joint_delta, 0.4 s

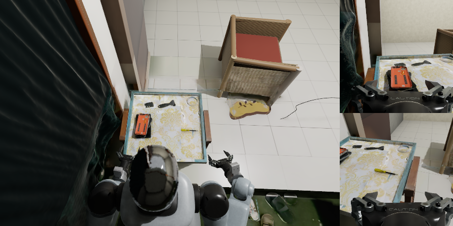R joints -108 81 73 136 13 -34 -47, 295 -315 169, 78 23 -58, 27 -96 -2, 101. L joints 115 -76 -32 -134 -11 3 -1, 334 198 160, 94 -13 -30, -14 -99 1, 101. Camera -92 -42 1332, 49 1 -87, 2 -100 0

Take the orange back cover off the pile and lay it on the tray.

L374519551532486620445500
